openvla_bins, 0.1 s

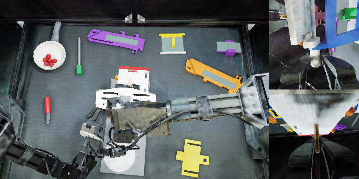R -15 -6 734, 6 -26 96, -100 -8 4, 8. L -100 44 770, 32 -89 32, 1 34 94, 18. Camera 868, -1 -35 -94

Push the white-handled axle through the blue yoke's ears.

128 128 128 128 128 128 0 128 128 128 128 128 128 64
